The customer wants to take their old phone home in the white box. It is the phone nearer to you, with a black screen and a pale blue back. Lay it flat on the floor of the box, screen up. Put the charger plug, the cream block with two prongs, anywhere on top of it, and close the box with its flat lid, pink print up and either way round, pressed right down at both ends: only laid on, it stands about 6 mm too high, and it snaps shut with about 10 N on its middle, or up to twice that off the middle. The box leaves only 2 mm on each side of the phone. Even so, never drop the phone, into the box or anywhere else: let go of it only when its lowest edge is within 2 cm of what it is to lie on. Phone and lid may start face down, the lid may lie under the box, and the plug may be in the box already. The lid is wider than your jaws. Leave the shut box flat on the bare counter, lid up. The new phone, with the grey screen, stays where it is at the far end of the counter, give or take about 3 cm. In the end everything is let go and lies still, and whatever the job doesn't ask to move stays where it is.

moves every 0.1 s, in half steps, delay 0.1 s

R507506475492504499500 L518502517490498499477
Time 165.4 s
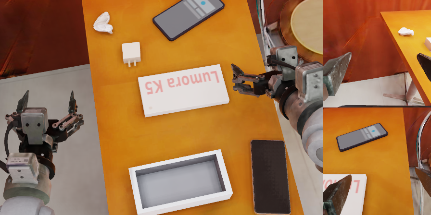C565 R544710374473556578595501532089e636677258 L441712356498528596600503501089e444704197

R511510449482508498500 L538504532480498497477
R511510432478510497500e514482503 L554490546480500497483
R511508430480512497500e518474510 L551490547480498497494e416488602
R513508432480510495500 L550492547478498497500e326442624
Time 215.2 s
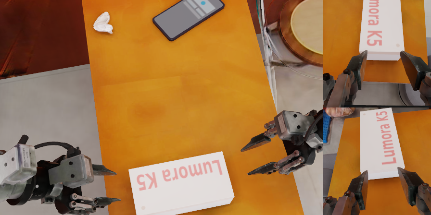C565 R537704315431571485479500598044e652616270 L479704303568572515520500402047e379619223

done
